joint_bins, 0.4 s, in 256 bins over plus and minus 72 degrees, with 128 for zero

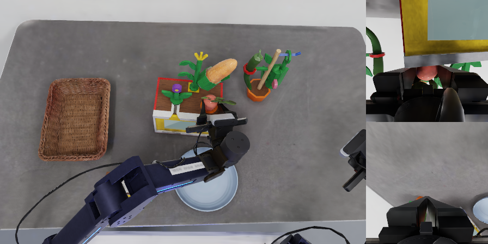R joints -40 68 78 -76 -18 -82, 225 -420 237, 47 0 -88, -64 69 -34, 0. L joints -61 133 91 31 -71 -11, 409 -98 150, 98 18 -10, -18 98 -1, 37. Camera 11 10 865, 43 -3 -90, 0 -100 4

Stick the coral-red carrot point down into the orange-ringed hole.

128 128 128 128 128 128 89 125 126 126 126 125 126 146
